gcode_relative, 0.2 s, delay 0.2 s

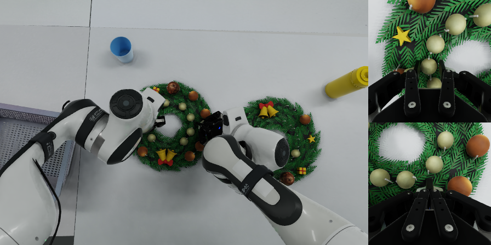R 554 -60 31, 30 53 -79, 88 -48 0, 0. L 539 123 37, -2 1 -100, 18 -98 -1, 36. Camera 435 1 867, 15 -1 -99, 2 -100 1

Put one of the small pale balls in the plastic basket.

T1 G91 G1 X0.0 Y0.0 Z0.0 A0.0 B0.0 C0.0 S0.3
T2 G91 G1 X0.4 Y0.2 Z0.0 A0.0 B0.0 C0.0 S36.4
